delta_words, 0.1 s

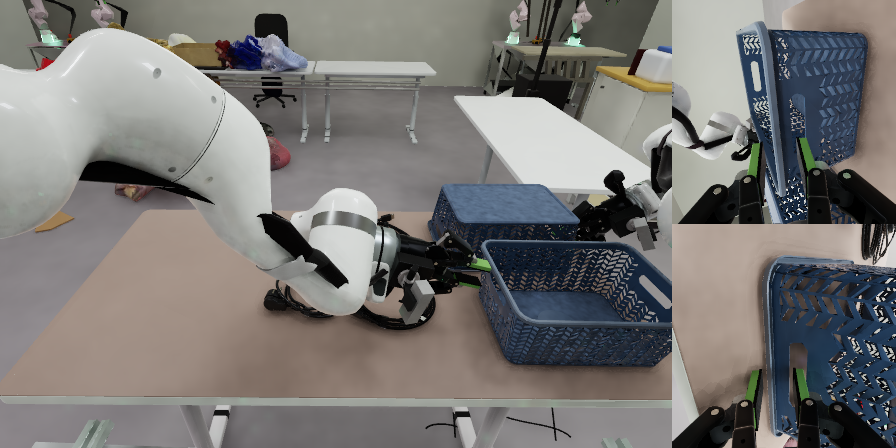R 581 542 771, -81 58 2, -58 -81 1, 33. L 259 437 507, 97 25 -2, -25 97 0, 34. Camera 571, 1 55 84, 100 -1 0

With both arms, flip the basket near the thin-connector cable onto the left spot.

R right 17 up 2 near 1 tipaway 0 open 1 L right 0
